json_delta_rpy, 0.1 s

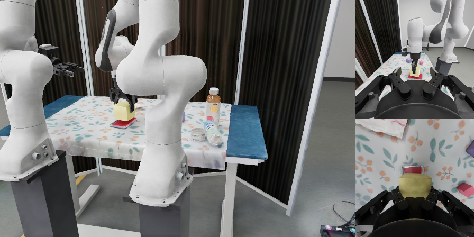R 397 71 78, 0 -1 -100, -13 -99 1, 69. L 384 287 246, 6 -97 -23, -100 -6 0, 85. Camera -744 -488 519, 90 23 -37, 25 -97 0

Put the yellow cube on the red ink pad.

{"right": {"position": {"x": 0.2, "y": 0.1, "z": -2.5}, "rotation": {"roll": -0.1, "pitch": 0.1, "yaw": 0.6}, "grip": 0.34}}
